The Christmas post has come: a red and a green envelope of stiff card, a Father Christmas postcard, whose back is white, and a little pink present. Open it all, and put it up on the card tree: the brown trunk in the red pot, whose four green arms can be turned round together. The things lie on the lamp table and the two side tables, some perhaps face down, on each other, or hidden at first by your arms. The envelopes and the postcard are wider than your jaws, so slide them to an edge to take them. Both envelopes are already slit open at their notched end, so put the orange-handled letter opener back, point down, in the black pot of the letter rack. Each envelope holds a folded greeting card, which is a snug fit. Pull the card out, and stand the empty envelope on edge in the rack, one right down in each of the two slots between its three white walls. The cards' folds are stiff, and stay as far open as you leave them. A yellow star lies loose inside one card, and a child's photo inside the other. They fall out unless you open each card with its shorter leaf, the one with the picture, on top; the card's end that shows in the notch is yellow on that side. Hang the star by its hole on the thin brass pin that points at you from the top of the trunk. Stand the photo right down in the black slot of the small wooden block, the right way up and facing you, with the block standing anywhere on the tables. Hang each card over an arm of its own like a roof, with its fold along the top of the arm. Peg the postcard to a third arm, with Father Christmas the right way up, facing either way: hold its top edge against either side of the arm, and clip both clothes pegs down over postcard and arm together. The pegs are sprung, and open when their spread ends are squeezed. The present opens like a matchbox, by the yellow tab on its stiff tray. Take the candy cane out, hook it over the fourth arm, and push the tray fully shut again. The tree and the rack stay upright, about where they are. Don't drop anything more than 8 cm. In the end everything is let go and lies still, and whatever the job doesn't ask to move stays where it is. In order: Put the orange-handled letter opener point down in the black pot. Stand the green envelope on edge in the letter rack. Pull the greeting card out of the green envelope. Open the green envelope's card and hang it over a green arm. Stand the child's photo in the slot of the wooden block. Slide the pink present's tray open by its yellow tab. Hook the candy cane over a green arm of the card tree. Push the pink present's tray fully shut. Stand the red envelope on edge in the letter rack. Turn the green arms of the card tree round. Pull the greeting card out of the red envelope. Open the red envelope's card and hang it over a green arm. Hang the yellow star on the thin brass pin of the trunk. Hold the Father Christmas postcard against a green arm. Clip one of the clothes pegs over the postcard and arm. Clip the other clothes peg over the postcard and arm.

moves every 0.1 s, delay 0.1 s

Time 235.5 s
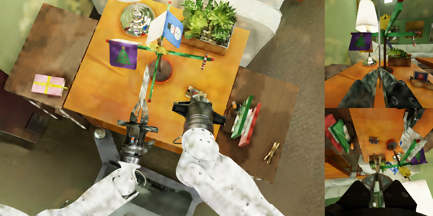C577 R527747319512572569404491526009e572707212 L482804329520494598598500480003e418757219

R492486511500497495493
R494488510501498496493e498485514
R495491508500498497493e500483510
R498492506500498497493
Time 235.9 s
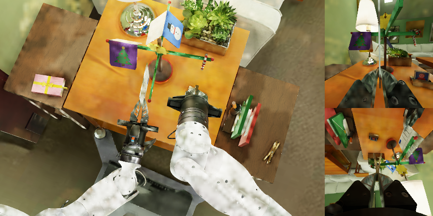C577 R524743322513571569403496523009e571704216 L482804329520494598598500480003e419757219

R498493506
R498494505500499498493
R498494505e499487507
R498494505500499498493e500484506
